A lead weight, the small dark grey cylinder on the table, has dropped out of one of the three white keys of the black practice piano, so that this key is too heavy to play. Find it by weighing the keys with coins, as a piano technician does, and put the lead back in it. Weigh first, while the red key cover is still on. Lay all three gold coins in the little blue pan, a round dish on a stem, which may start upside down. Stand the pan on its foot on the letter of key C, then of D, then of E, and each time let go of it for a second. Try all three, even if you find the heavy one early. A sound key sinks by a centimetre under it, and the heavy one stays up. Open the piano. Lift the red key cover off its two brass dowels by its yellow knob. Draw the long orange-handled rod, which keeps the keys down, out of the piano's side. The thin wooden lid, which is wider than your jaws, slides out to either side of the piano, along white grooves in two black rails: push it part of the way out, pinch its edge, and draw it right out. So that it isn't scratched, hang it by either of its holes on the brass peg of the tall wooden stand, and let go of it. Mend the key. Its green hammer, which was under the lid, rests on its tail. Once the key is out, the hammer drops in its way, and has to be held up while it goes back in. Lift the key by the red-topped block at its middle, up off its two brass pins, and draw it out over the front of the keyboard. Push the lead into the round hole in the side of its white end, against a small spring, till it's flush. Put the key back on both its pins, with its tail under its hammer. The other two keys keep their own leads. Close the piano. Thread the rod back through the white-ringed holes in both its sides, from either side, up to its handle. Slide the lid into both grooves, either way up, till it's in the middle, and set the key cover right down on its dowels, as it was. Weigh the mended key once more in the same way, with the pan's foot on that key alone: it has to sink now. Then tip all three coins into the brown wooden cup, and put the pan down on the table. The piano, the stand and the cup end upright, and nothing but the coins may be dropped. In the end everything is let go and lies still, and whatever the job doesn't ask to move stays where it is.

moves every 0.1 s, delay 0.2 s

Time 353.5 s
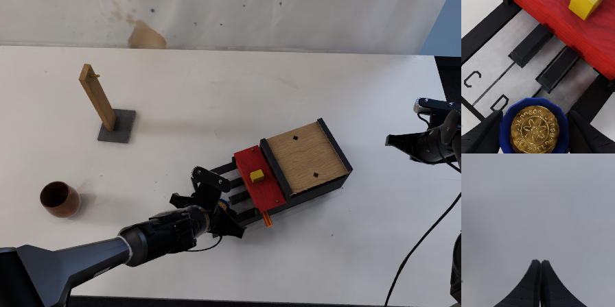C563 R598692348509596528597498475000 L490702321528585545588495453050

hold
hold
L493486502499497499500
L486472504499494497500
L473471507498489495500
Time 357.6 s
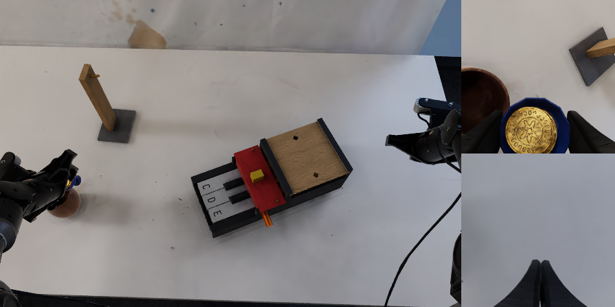C563 R598692348509596528597498475000 L405695336500582557556453568050

L499496504
L500497504
L501498503
L501497503
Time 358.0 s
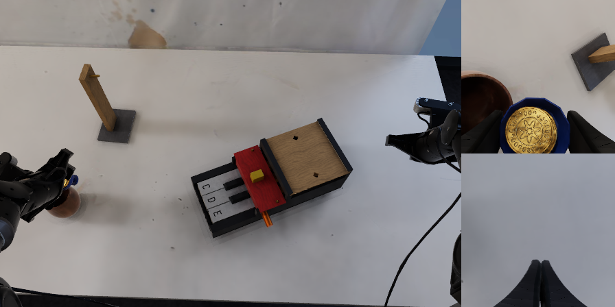C563 R598692348509596528597498475000 L404695336499582557555453569050

L501497503
L501497503
L501497503
L501497503
L501497503
L501497503
L501497503
L501497503
L501498502500496494500
L500499502501491490500
L500500501501487485500
L500500501501484482500
L501501501500483481500
L501500502500482481500
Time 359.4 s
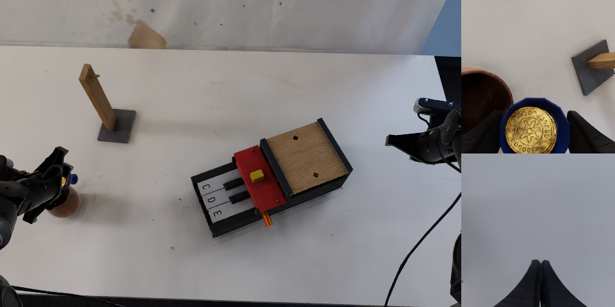C563 R598692348509596528597498475000 L403695336501582557543448574050

L500500502501482481500
L500500502501482480500
L501500502501484481500
L502500502501485481500
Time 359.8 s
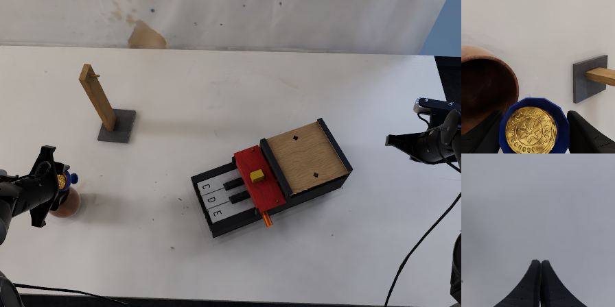C563 R598692348509596528597498475000 L403696336505582557516443581050

L502499502501487481500
L501498502502488481500
L501498502502489482500
L501497503502490483500
